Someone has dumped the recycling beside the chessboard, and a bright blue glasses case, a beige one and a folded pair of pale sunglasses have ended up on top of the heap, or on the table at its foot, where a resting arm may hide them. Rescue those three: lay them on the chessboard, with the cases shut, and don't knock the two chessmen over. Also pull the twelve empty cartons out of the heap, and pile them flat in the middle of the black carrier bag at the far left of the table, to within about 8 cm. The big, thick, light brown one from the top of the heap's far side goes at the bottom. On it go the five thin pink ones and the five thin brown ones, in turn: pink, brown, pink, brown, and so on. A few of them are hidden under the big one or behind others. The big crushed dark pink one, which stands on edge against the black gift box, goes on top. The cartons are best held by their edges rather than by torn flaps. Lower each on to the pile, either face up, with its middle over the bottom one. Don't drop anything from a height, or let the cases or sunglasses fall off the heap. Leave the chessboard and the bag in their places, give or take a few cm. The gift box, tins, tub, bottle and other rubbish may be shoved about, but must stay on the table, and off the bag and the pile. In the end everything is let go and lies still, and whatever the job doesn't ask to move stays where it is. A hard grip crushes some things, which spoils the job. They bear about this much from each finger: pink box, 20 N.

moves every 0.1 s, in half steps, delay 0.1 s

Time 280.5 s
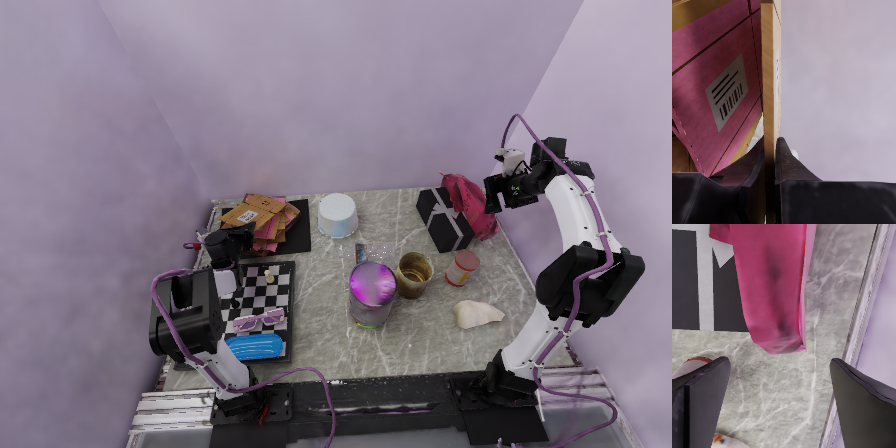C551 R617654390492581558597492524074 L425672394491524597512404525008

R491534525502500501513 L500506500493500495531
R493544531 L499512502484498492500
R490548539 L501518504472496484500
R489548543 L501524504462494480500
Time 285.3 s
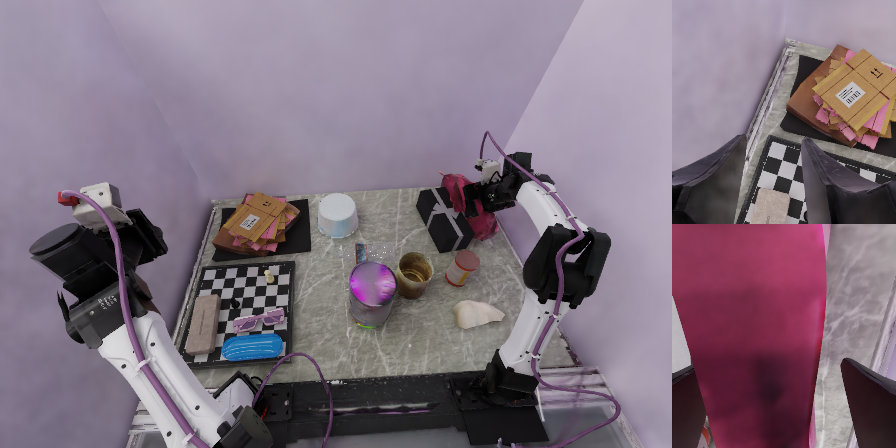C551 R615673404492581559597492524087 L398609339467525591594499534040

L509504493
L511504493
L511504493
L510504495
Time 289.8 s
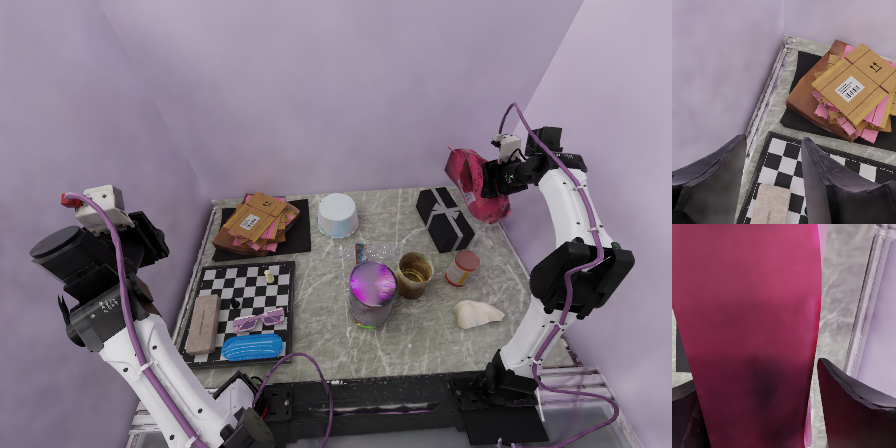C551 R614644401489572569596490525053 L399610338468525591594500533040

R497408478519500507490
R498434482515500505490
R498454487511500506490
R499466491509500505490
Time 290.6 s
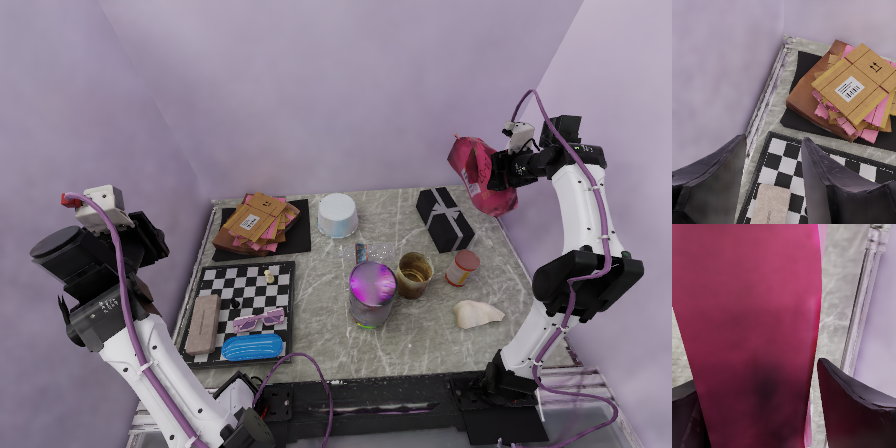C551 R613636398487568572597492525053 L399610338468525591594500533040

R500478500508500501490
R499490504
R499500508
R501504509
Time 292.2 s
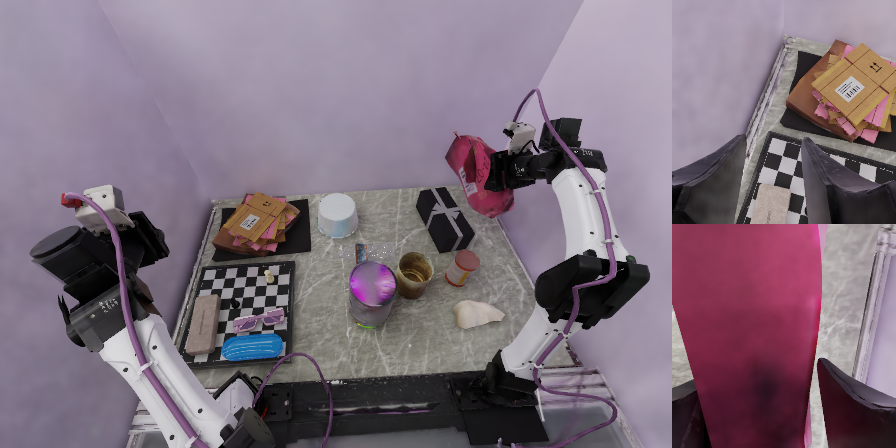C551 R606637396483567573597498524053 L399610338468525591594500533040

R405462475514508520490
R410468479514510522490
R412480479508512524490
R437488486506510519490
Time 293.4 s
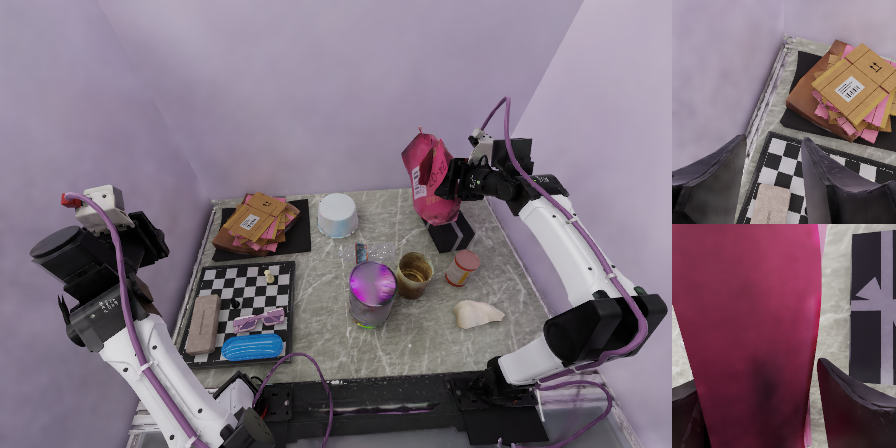C551 R568633387466554577594527522053 L399610338468525591594500533040

R433488491505508523490
R434486496506510525490
R419488495505510529490
R432486495504506525490
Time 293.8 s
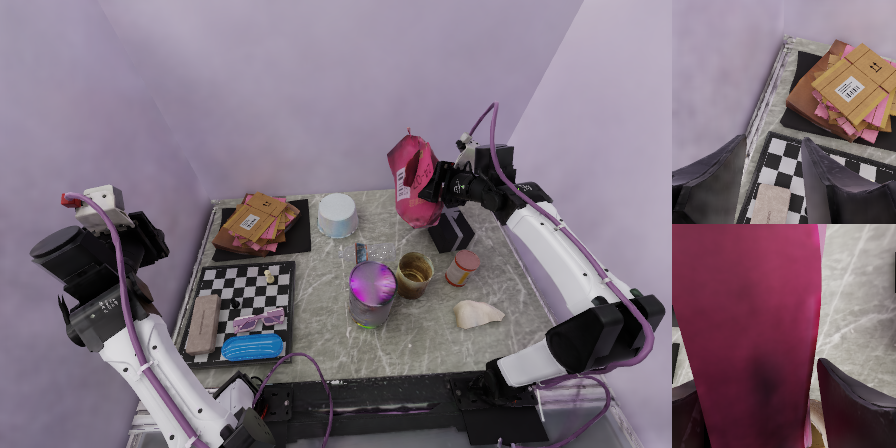C551 R556634384461550577590538521053 L399610338468525591594500533040

R432484499503508527490
R434484502505508527490
R419492501502508530490
R432494499502506524490
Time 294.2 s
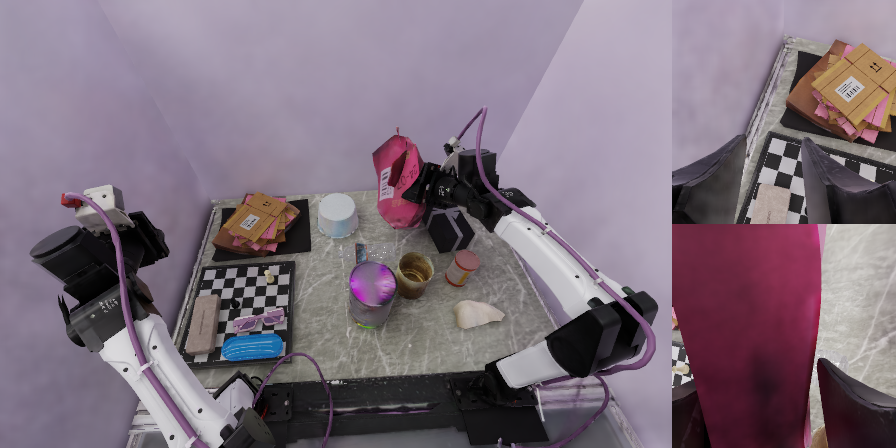C551 R545634383455546577585549521053 L399610338468525591594500533040

R432494506501506526490
R430498513501506528490
R416506515498506531490
R430512513496504524490
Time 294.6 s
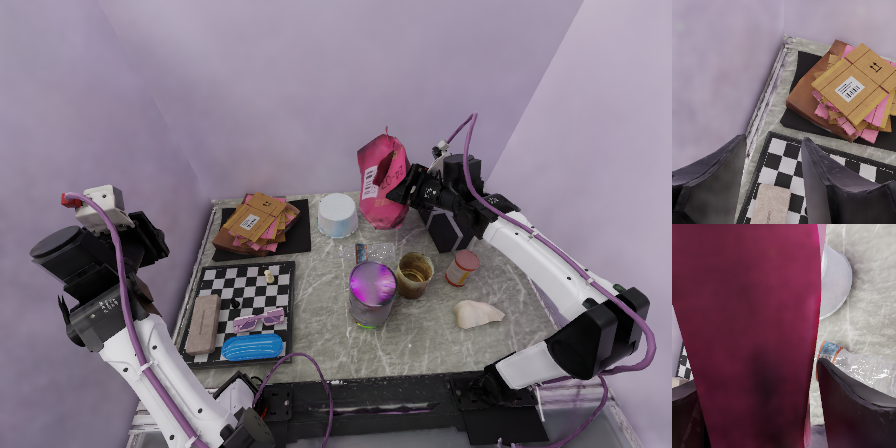C551 R534632382448539576577560522053 L399610338468525591594500533040

R427518514494504523490
R426516516493506525490
R413516518494504530490
R429516515494504523490
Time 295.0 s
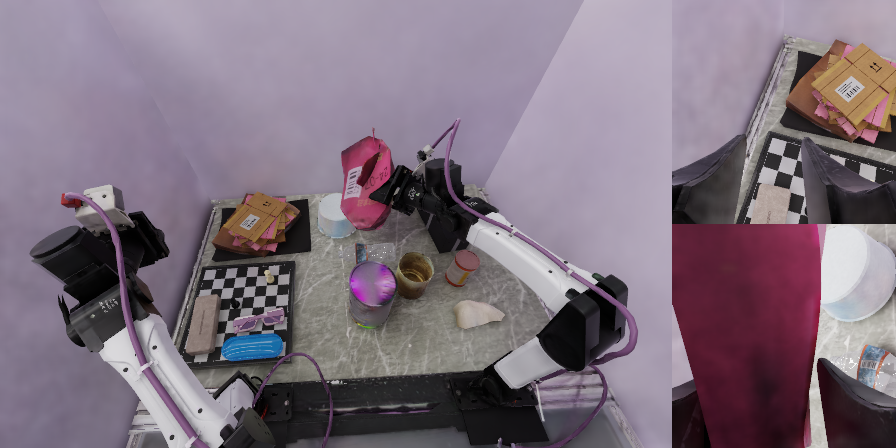C551 R522634383443536574569569520053 L399610338468525591594500533040

R428516517494504523490
R426510518495504526490
R412508520494502530490
R426506516496502524490
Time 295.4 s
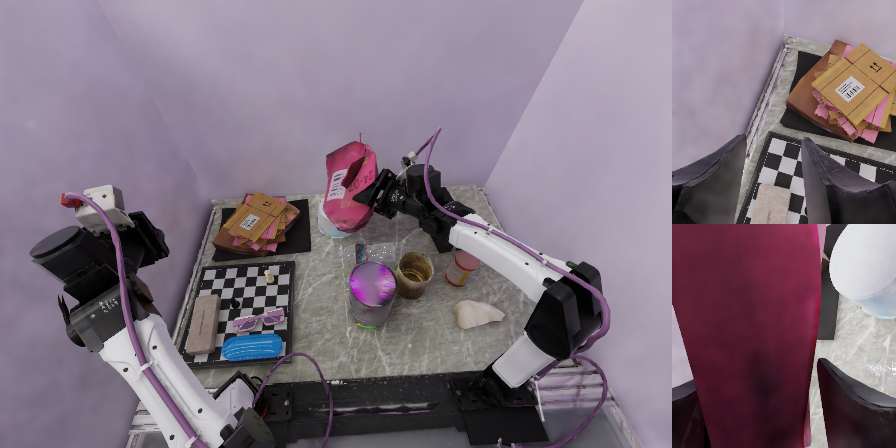C551 R511637383438533571561577517053 L399610338468525591594500533040

R424500518496502524490
R421484521499502527490
R407474522499500532490
R423472519503502529490
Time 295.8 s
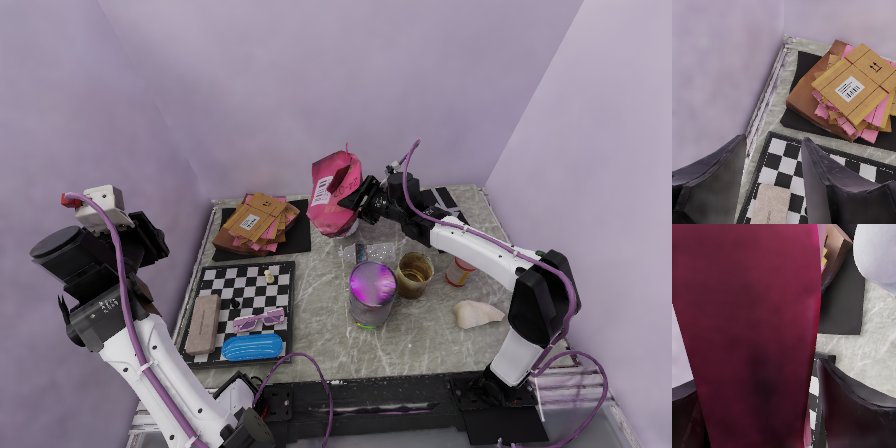C551 R500642384434532568553584513053 L399610338468525591594500533040

R422476517501500528490
R419476518498500529490
R405476524497500533490
R422478517499500527490
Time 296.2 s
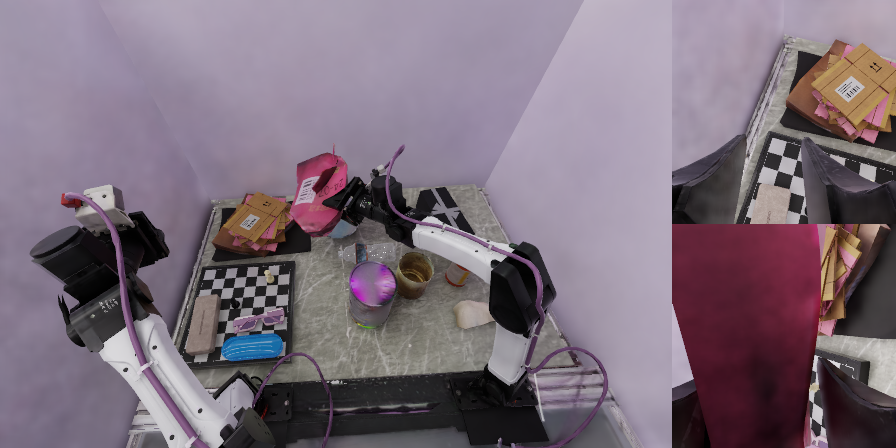C551 R489644386430527566544589510053 L399610338468525591594500533040

R419484512497498527490
R419480514497498527490
R404474519495496532490
R423476513497498527490
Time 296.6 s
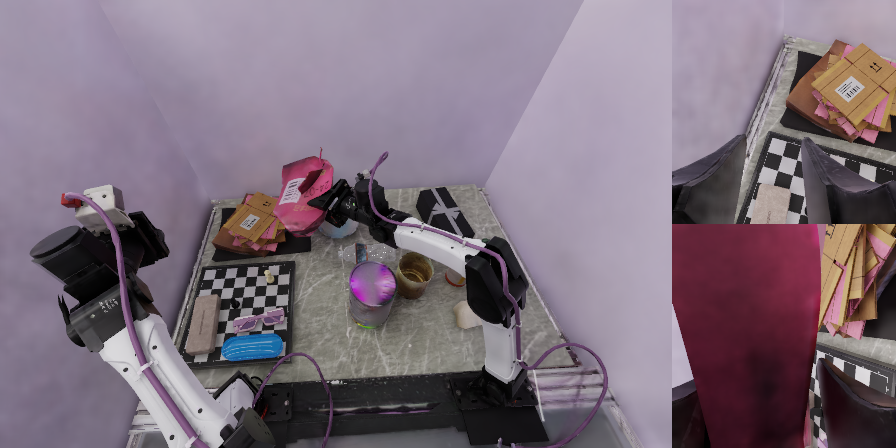C551 R478646388426523563534594507053 L399610338468525591594500533040

R421486506495496526490
R418486505493494525490
R402480512493494531490
R421480506495494526490
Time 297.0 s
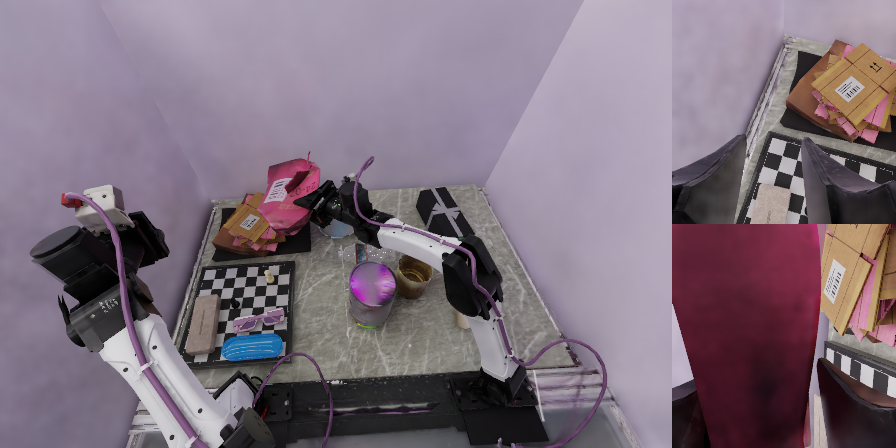C551 R466647390423518561525597502053 L399610338468525591594500533040

R422492500492492523490
R420496499490492522490
R415488506491492525490
R425512501490494518490
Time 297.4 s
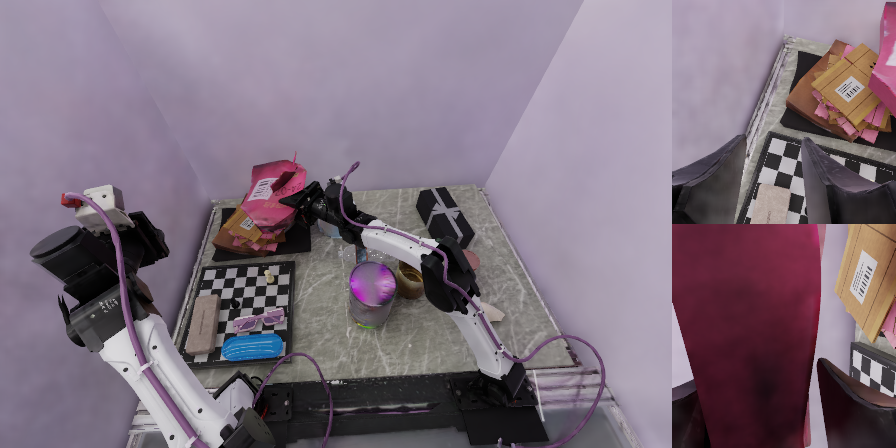C551 R455648392419512557514599499053 L399610338468525591594500533040

R438538495486494510490
R456556497487496502490
R468556499489498496490
R480542502491500495490
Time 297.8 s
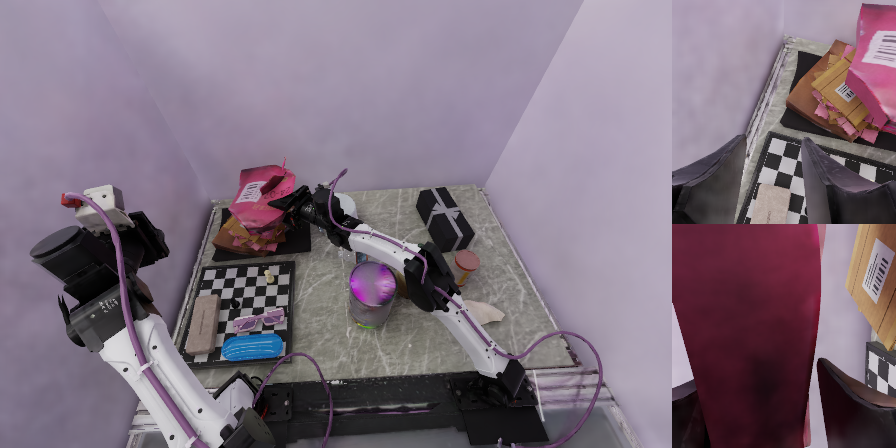C551 R448655392417513554511599494053 L399610338468525591594500533040

R484532498495500496490
R484522498497500497490
R484520498
R484520497499500497490
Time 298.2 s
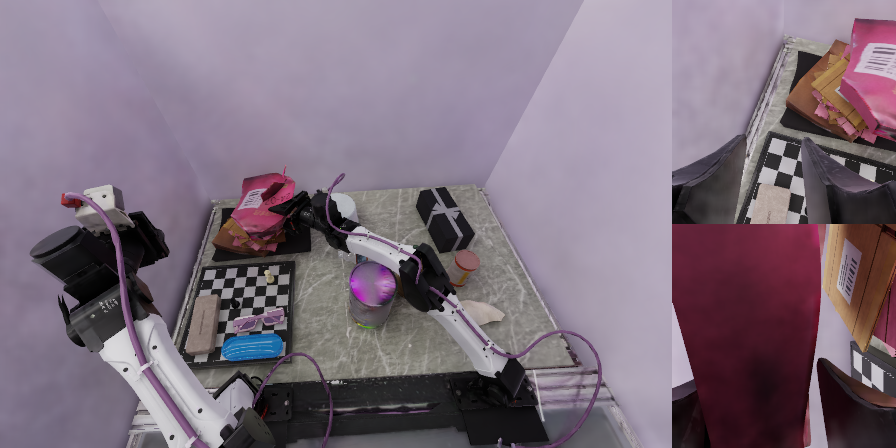C551 R447660393417516554513599491053 L399610338468525591594500533040

R487520495
R487518495499500497490
R487516495499500497490
R485520495498500495490
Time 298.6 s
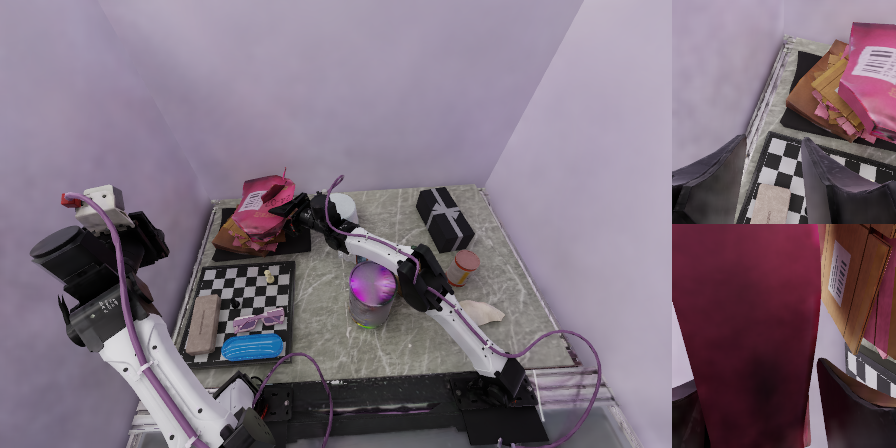C551 R447663393417517554514599490053 L399610338468525591594500533040

R484524497
R485520495
R487520493
R488520492
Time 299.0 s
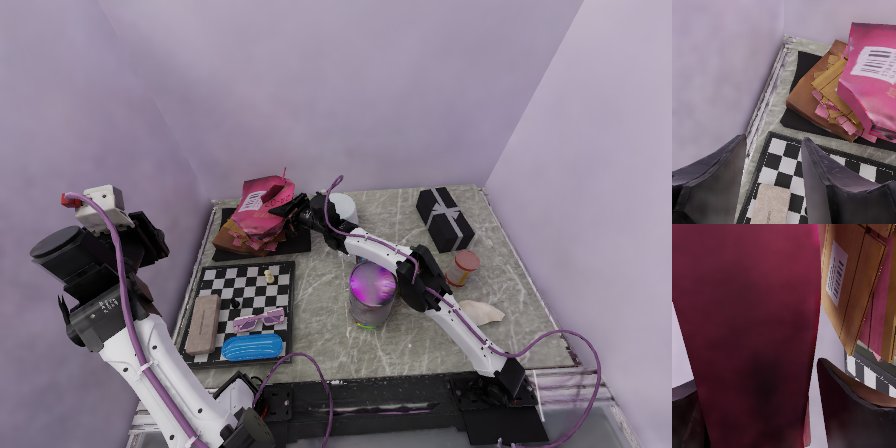C551 R446663393417517554514599490053 L399610338468525591594500533040

R488520492
R490520492
R488520492
R490518492
R490518492
R494518494
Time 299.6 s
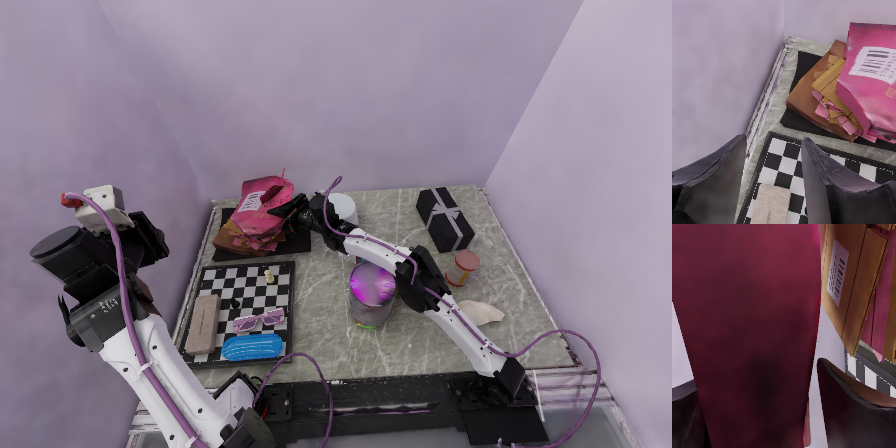C551 R445663393417517554514599491053 L399610338468525591594500533040

R499518497
R501518498
R503516499
R503516499
R503516499
R503516499
R503516499
R502514501
R502514501
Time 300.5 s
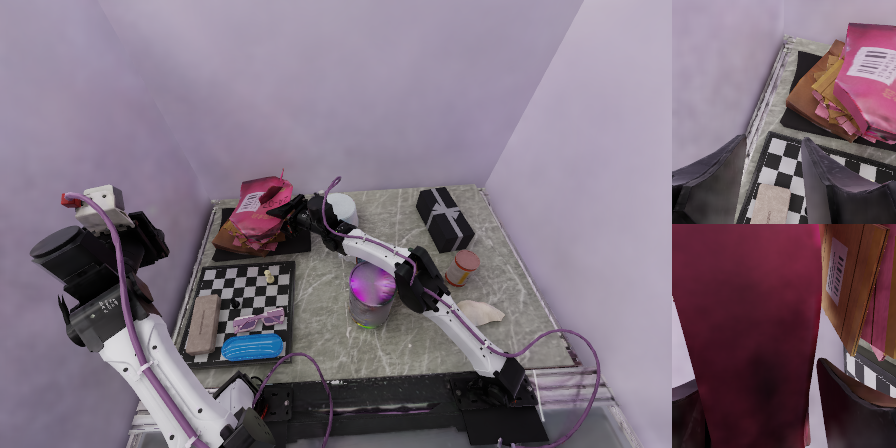C551 R445664392418518554515598490052 L399610338468525591594500533040

R502512501
R502512501
R502512501
R502512501
R502512501
R502512501
R502512501
R502512501
R502510501
R500510500
R500510500
R500510500
R500510500
R500508500
R500508500
R500508500
R500508500
R500506500
R500506500
R500506500
R500504500
R500504500
R500504500500500500536
R500504500500500500536
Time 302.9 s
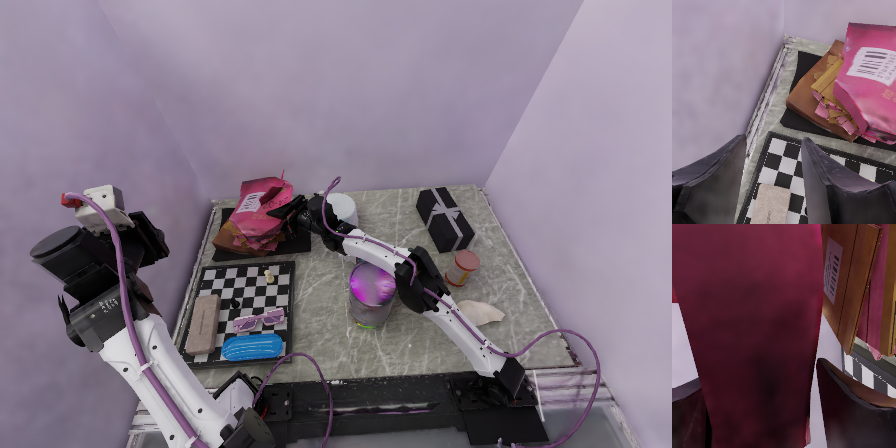C551 R445666392418521553517598488057 L399610338468525591594500533040

R499492502503500503530
R497442503512500513500
R494400506520500522500
R494394506520500522500
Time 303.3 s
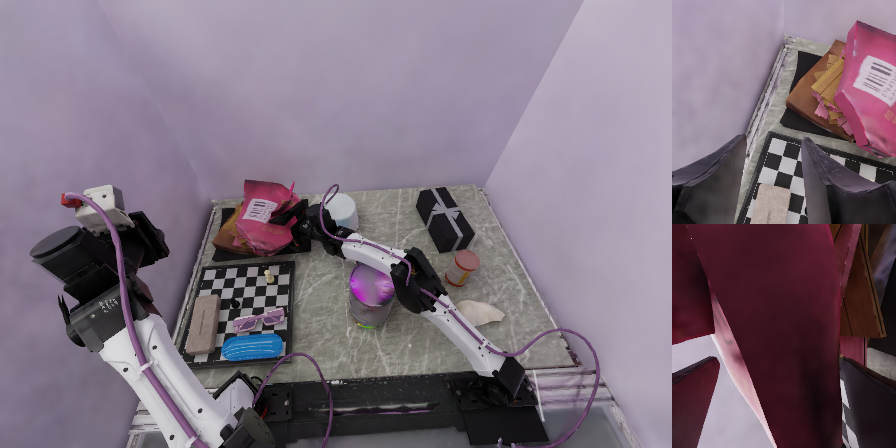C551 R446679391420532551525595481087 L399610338468525591594500533040

R494396506520500522500
R494414506516500516500
R494434504511500512500
R497462503507500505500
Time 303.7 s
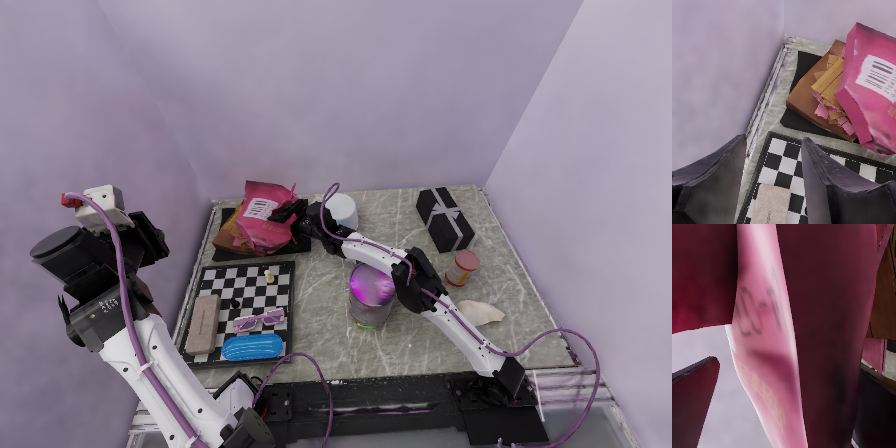C551 R446674392419527552522596484087 L399610338468525591594500533040

R497484503504500501500
R499498502501500496500
R502508501498500493500
R519512490494500487500
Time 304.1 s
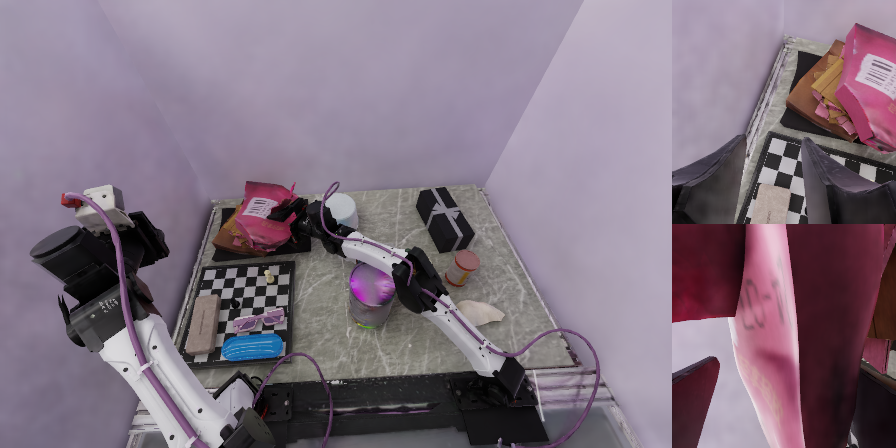C551 R446674392419528552523596484087 L399610338468525591594500533040

R533512480490500481500
R549506469487500476500
R561492464485500476500
R568470463490500481500
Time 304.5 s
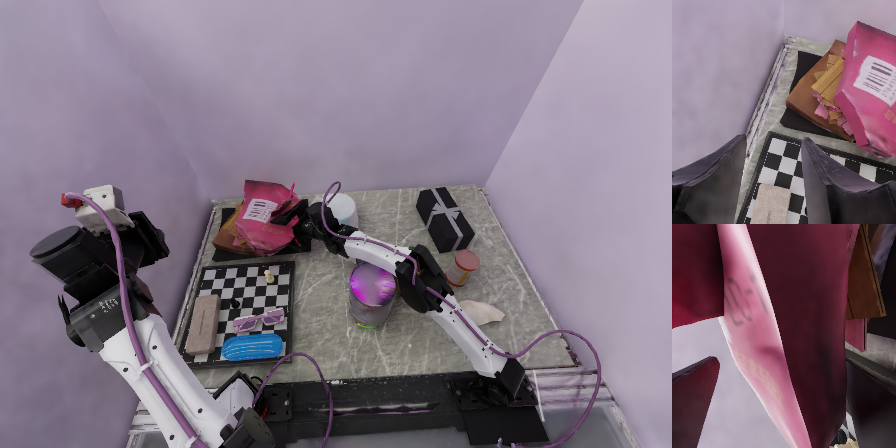C551 R450675387422537550531593479087 L399610338468525591594500533040

R575460461493502485500
R585450458493502489500
R589438457494502492500
R593432459496502492500
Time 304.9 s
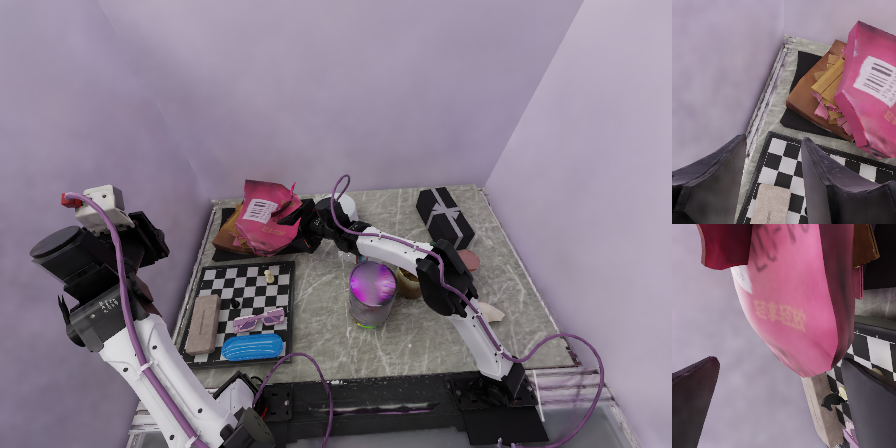C551 R460665378423542549535591477087 L399610338468525591594500533040

R596430462498502495500
R598436463496502492500
R598444458494502492500
R596450458493500491500
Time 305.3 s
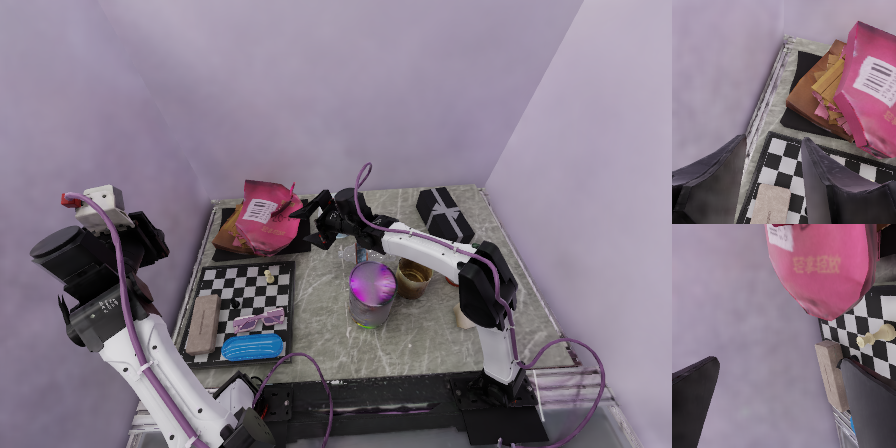C551 R473647371423539550533592479087 L399610338468525591594500533040

R594456455491500490500
R589464459491500490500
R581474463491500488500
R555504477489500488500
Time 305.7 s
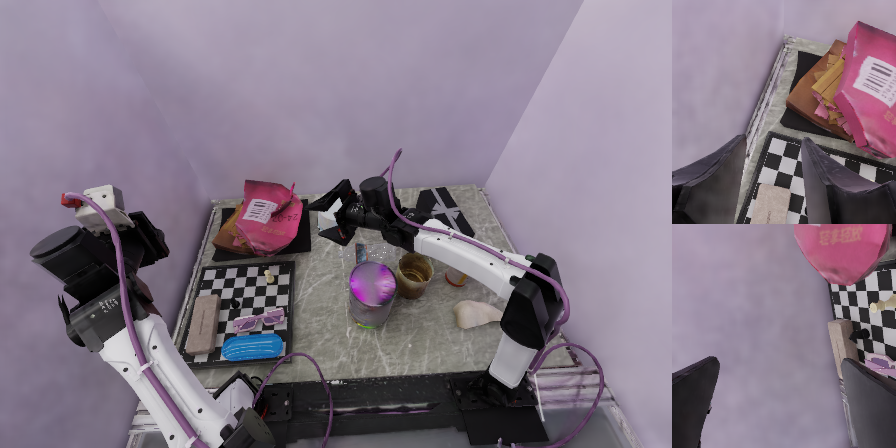C551 R486632364422537551532593481087 L399610338468525591594500533040

R533532490488500487500
R516554502486502486500
R510564508486502486500
R509560510488502487500
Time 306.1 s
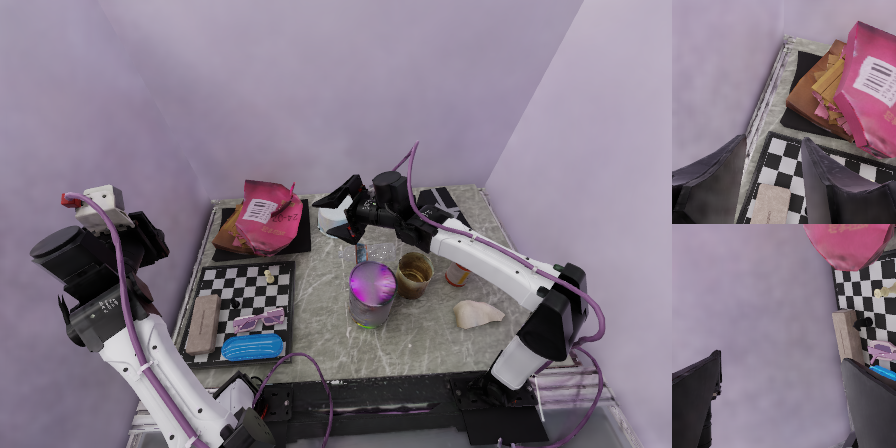C551 R489629361422538550533593480087 L399610338468525591594500533040

R507554511489502488500
R507548511491502490500
R503538510492502493500
R499532508494500494500
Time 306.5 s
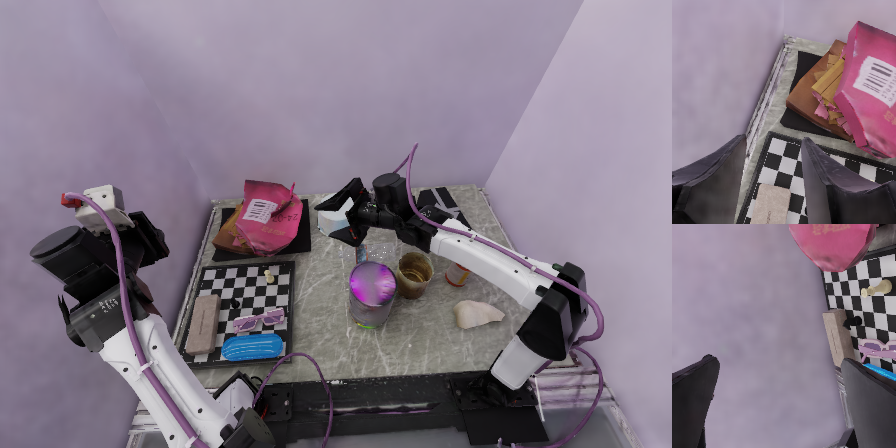C551 R491633362424542550535591477087 L399610338468525591594500533040

R497520503
R497506501
R498492499
R498486499
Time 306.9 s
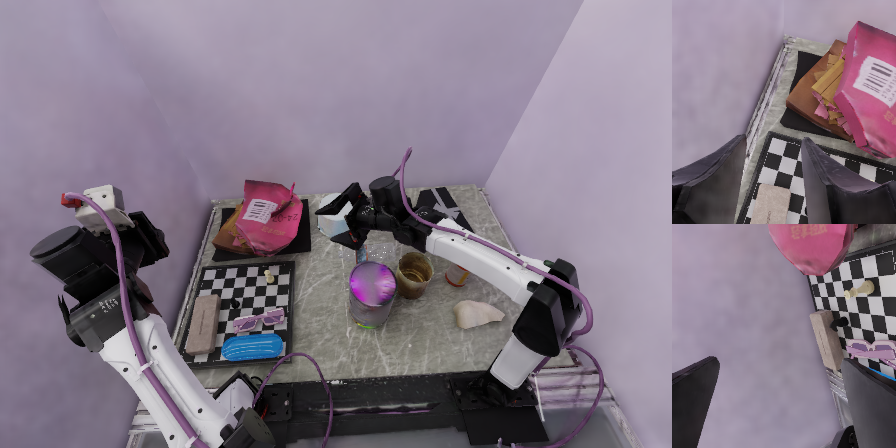C551 R490637363425546548538589475087 L399610338468525591594500533040

R500486500
R499486502
R499486502
R499488502
R499486502
R499488502
R499488502
R499488502
R499488502
R499488502
R498490499
R500494500
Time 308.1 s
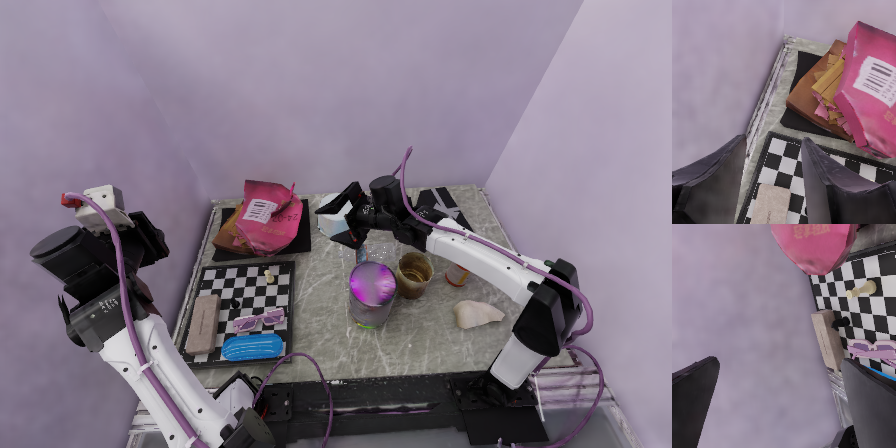C551 R490636363425545548538589475087 L399610338468525591594500533040

hold
hold
hold
hold
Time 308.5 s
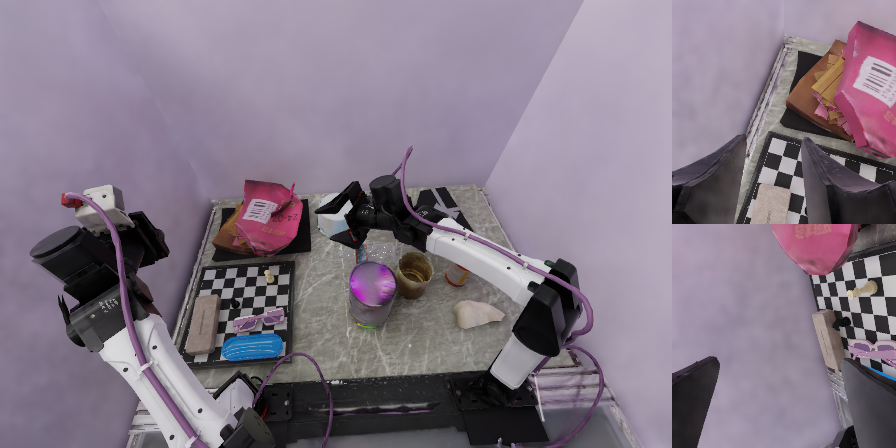C551 R490636363425545548538589475087 L399610338468525591594500533040

hold
hold
hold
hold
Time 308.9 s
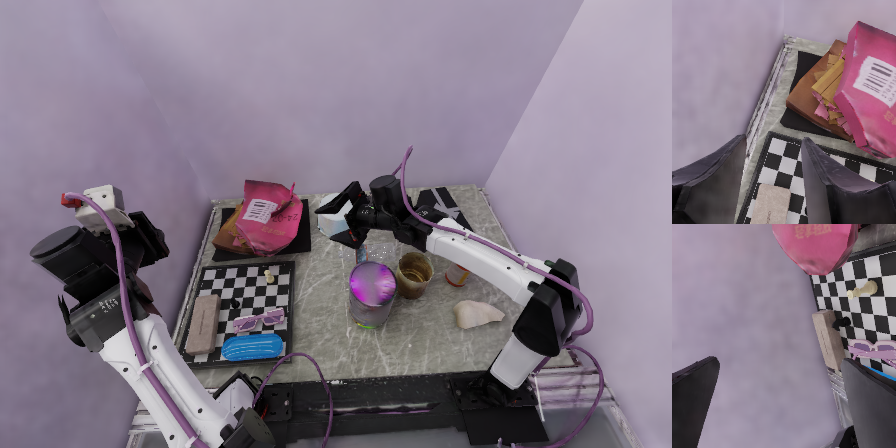C551 R490636363425545548538589475087 L399610338468525591594500533040

done
